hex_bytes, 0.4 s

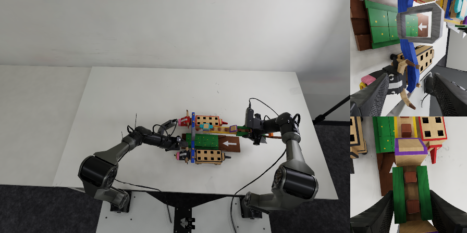R 333 847 381, -39 89 23, 17 -18 97, 44. L 24 870 317, 81 58 0, 58 -81 -7, 60. Camera 996, -1 88 48, 100 1 0

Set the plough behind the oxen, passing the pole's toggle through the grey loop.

7326E58C586D85A8A1FFF7FE807801800800800676
